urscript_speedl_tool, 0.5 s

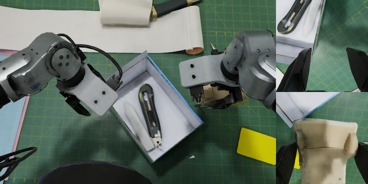R 156 541 166, -9 99 -5, -5 5 100, 70. L -88 551 138, 26 93 -24, -65 -2 -76, 49. Camera 695, 0 96 28, 100 0 0

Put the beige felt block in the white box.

speedl(in_tool([0.211, 0.013, 0.019, 0.02, -0.12, -0.86]), a=5) # right
rq_move(55) # right
speedl(in_tool([-0.129, 0.134, -0.060, 0.02, -0.15, 0.02]), a=5) # left
rq_move(0) # left
